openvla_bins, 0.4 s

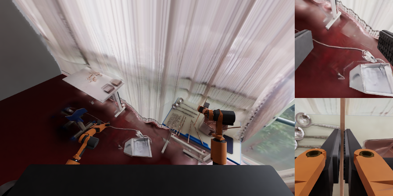R 428 82 779, 39 0 92, 85 37 -36, 3. L -392 228 928, -1 -5 100, 100 -2 1, 72. Base. Camera 883, -1 -71 -70

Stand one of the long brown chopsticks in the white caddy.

170 105 108 172 133 99 0 128 128 128 128 128 128 253 128 128 128
